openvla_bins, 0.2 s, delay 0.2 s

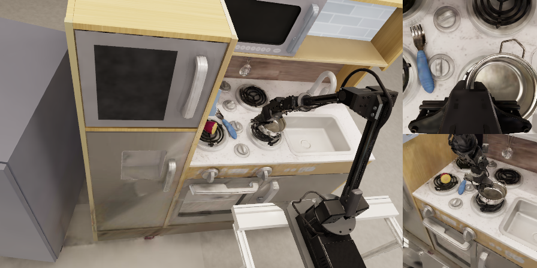R 191 -37 993, -32 24 92, 93 -9 35, 11. Camera 767, 22 -59 -78

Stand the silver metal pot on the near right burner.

127 132 130 128 128 128 0
